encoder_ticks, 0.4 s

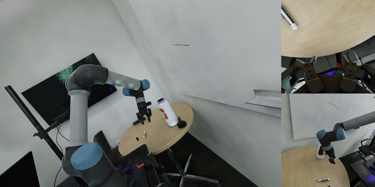R joints -190 -54 90 -94 -95 -4, 529 24 149, -55 0 -84, -6 -100 4, 56. Camera -299 -545 546, 85 49 -18, 35 -79 -50
-109,1434,3074,983,965,2003,56

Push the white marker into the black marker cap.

33,1663,2769,1131,949,1961,56
